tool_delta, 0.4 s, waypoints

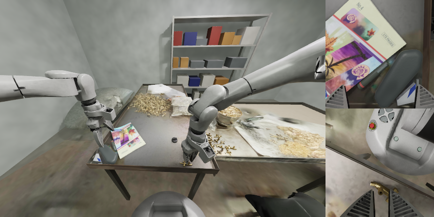R 139 530 281, -1 100 1, -92 0 -40, 23. L -342 451 384, 0 100 0, -5 0 -100, 110. Base. Camera 573, -1 54 84, 100 1 0

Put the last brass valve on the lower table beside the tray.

R502501507500500500477 L500500500500500500499 B500500500
